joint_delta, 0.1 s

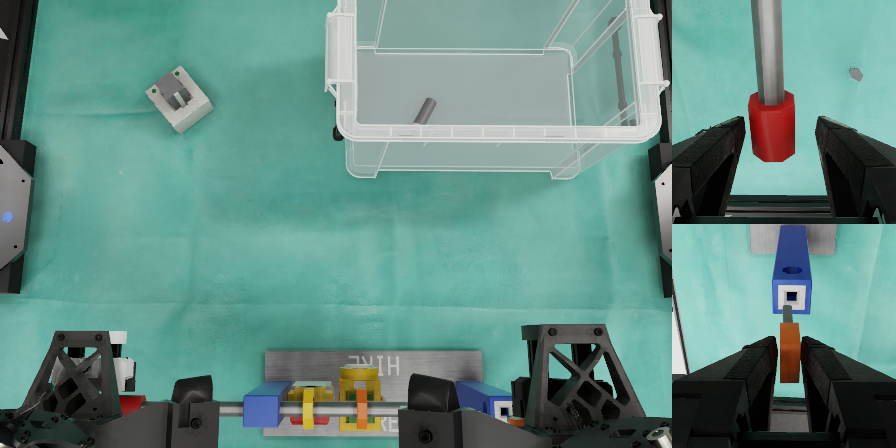R joints 31 5 1 1 84 31, -204 -148 227, -2 1 -100, 100 1 -2, 9. L joints -38 -1 21 0 69 -38, -210 201 152, -1 -1 -100, -100 0 1, 39. Camera -132 2 687, 19 1 -98, 1 -100 -1

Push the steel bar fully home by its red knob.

R500500500500500500491 L507500508497497502472
